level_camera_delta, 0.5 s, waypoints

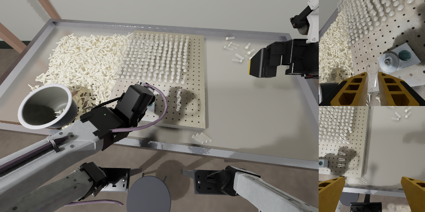R 285 241 216, 2 86 50, 100 0 -3, 94. L -108 441 238, -9 67 73, 79 50 -36, 14. Camera 608, -1 90 43, 100 1 0

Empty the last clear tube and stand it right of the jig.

R500500500500500500501 L580520480517512466495
